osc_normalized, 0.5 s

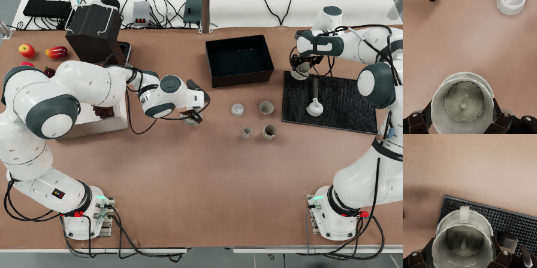R 638 -471 99, 0 0 -100, 9 -100 0, 76. L 381 74 95, 17 -17 -97, -72 -69 0, 76. Camera -191 18 1187, 40 1 -92, 0 -100 -1

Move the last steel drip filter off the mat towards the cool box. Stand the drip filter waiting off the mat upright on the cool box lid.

[-0.003, -0.002, -0.001, 0.000, 0.000, 0.000, 0.19, 0.002, -0.005, 0.001, 0.000, 0.000, 0.000, 0.20]
